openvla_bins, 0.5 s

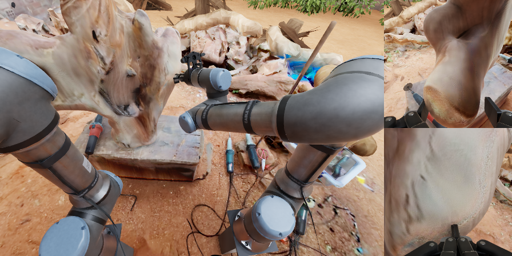R -72 -255 807, -57 -28 77, 79 -42 44, 0. L -640 -86 600, 51 -15 85, 78 50 -37, 79. Camera 891, 6 -66 -74

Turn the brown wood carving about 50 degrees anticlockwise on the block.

129 132 124 128 130 130 0 126 127 128 128 128 129 229
